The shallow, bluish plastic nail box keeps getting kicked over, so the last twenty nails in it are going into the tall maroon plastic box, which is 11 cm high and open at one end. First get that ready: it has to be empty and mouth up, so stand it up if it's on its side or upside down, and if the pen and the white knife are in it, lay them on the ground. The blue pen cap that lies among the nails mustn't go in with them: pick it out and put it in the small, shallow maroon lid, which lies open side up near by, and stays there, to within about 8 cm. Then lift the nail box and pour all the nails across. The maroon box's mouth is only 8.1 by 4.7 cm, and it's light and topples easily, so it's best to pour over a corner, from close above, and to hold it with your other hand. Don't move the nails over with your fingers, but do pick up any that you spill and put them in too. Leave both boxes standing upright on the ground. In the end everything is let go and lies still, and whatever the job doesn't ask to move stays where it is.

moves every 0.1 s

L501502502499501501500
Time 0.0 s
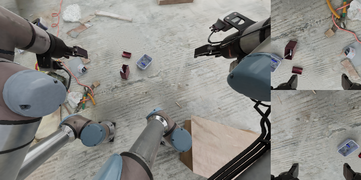C570 R578582322503587549400502503087 L428587327501589545400499504088

L505507506497505504500
L512516514494512509500
L519527522491520515500
L528538529487529520500
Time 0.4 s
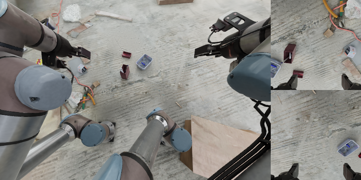C570 R578582322503587549400502503087 L430591330499591541401493513088

L536548535484537525500
L544558538480544529500
L551566539477550533500
L556572538475555535500
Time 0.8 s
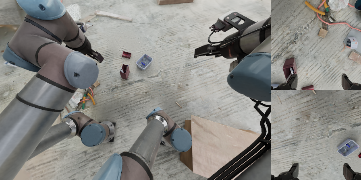C570 R578582322503587549400502503087 L440604339489595529416476548088

L560576535473558536500
L562578531471560536500
L563578525470560535500
L561576520470559534500
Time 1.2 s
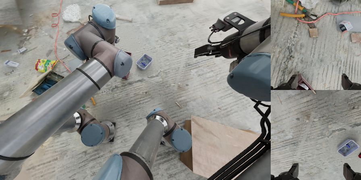C570 R578582322503587549400502503087 L454623346471594516458472586088

L558572515471555532500
L552566511472551529500
L545557507475544525500
L537547504479536521500
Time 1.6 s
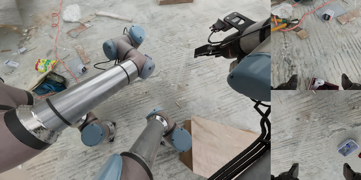C570 R578582322503587549400502503087 L467639349454588511504489599088

L527534502485526515500
L518522501490517510500
L510512501495510506500
L506506501497505503500
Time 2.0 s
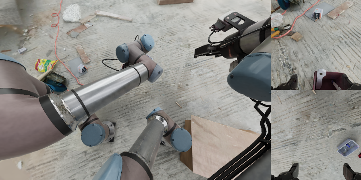C570 R578582322503587549400502503087 L472646350447584512522501598088

L503503501499502502500
L502501501
hold
hold
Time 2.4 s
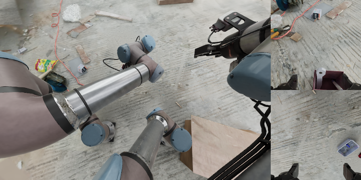C570 R578582322503587549400502503087 L473646350446583512523502597088

hold
hold
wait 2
L497504501499500500460
L495508503499500500460
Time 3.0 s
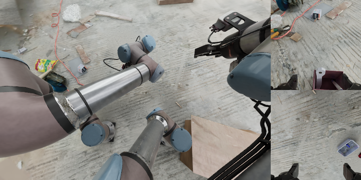C570 R578582322503587549400502503087 L473646350446583512523502597087

L494511504499501500460
L493514505
L492514505498501500469
L492513505498500500483
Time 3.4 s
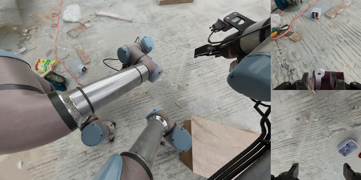C570 R578582322503587549400502503087 L472649351446583511524502597047

L493511504498500500494
L494510502499500500494
L494510501
L494509501
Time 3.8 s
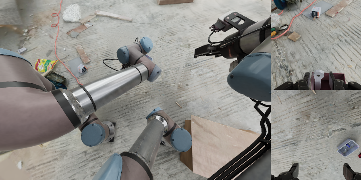C570 R578582322503587549400502503087 L470651352446583510524503597042

L494509501
L494508501
L495507500
L495507500
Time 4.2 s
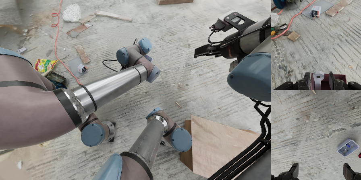C570 R578582322503587549400502503087 L469653352446583511524503597042

L496506500
L496506500
L496505500
L496505500
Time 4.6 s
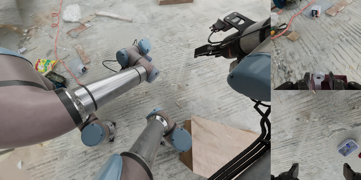C570 R578582322503587549400502503087 L469654352446583511524503597042

L496504500
L496504500
L496504500
L496505500
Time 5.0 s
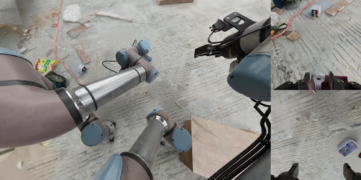C570 R578582322503587549400502503087 L468655352446583511524503597042

L496505500
L497505500
L497505500
L497504500
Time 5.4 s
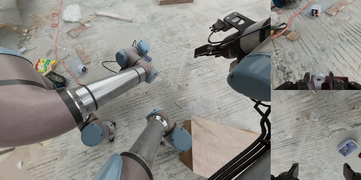C570 R578582322503587549400502503087 L468656352446583511524503597042

L497503500
L497502500
L498502500
L498501500
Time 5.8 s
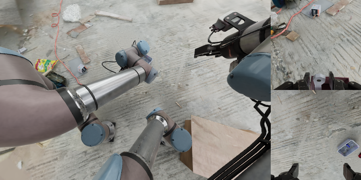C570 R578582322503587549400502503087 L467656352446583511524503597042

hold
hold
hold
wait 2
L501500500500500500460
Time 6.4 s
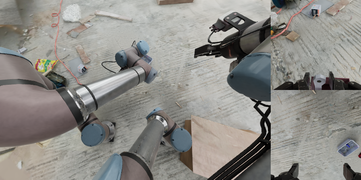C570 R578582322503587549400502503087 L467657352446583510524503597042

L501500500500500500460
L501499500500500500460
hold
L499491501500500500473
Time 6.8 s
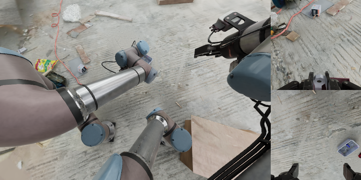C570 R578582322503587549400502503087 L467656352446583510524504597025

L498482503500500500475
L495466506500500500475
L492451508500500500475
L489436511
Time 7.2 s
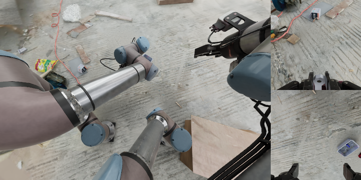C570 R578582322503587549400502503087 L466650354445583510524504597025

L487424513
L487416513
L487411512
L490431508
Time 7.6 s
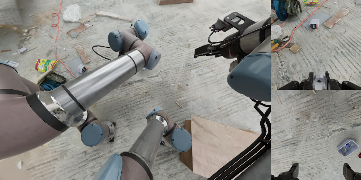C570 R578582322503587549400502503087 L463631357445583510524504597025

L493429505
L495427502
L497419501
L498413500
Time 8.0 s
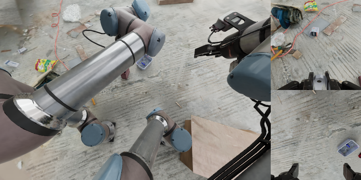C570 R578582322503587549400502503087 L462614358445583510524504597025

L498409500
L498429500
L498428500
L498428500
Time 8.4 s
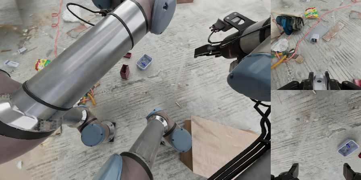C570 R578582322503587549400502503087 L462594358446583510524504597025

L499422500
L499439500
L499457499
L498475499
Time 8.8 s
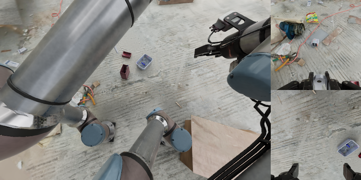C570 R578582322503587549400502503087 L462579358446583510524504597025

L499488500
L499494500
L499497500
L499499500
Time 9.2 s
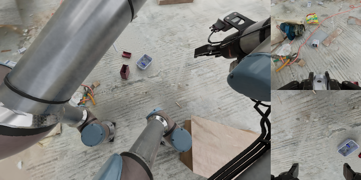C570 R578582322503587549400502503087 L462577358446583510524504597025

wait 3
L501503501500499499490
L502508504500498498490
L503517508501496496490
L505528513501493493490
